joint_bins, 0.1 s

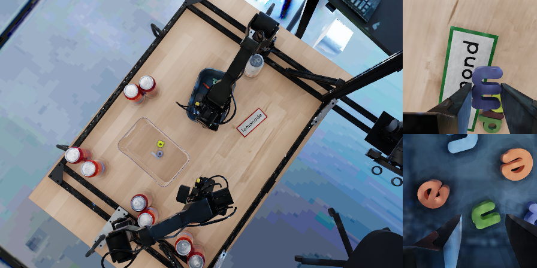R joints 2 110 72 -52 0 72, -10 -121 37, -1 1 -100, 32 -95 -1, 34. L joints -33 101 67 -52 -3 -53, -171 190 65, 1 -8 -100, -94 -33 2, 22. Camera -89 99 1218, 6 -9 -99, -81 -59 1

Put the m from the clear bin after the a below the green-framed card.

128 128 128 128 128 128 108 126 134 124 138 127 134 38
